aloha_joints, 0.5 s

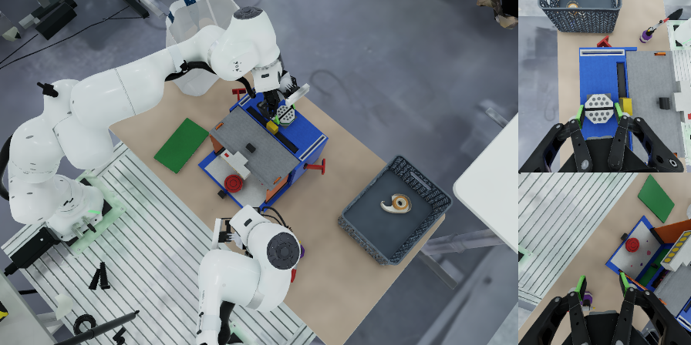R joints 37 -33 -6 -149 16 126 -109, 325 -146 184, -1 36 -93, 72 65 24, 64. L joints -32 34 15 -65 -34 105 76, 663 13 211, -2 -44 -90, -100 2 1, 61. Camera 255 -259 1183, 21 20 -96, 68 -73 0
[-0.565, 0.602, 0.258, -1.134, -0.597, 1.837, 1.333, 0.77, 0.652, -0.578, -0.097, -2.603, 0.278, 2.200, -1.899, 0.80]

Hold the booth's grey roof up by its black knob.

[-0.601, 0.509, 0.293, -1.154, -0.553, 1.803, 1.154, 0.91, 0.655, -0.517, 0.002, -2.586, 0.167, 2.295, -1.893, 0.36]
